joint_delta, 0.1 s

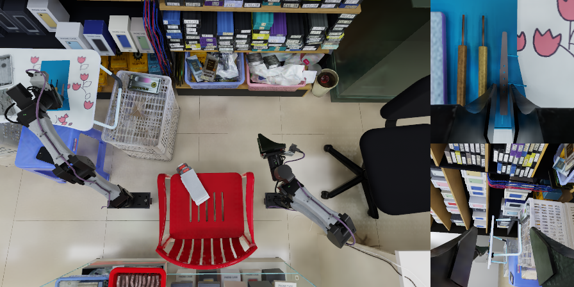R joints 43 42 16 26 32 82, 267 -234 669, 98 19 0, 2 -13 -99, 69. L joints 38 116 125 -55 26 24, 440 660 697, 76 4 -64, 5 -100 0, 16. Camera -16 -5 1738, 23 -2 -97, 0 -100 2

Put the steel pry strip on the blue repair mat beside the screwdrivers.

R500500500500500500501 L501520591432494498501
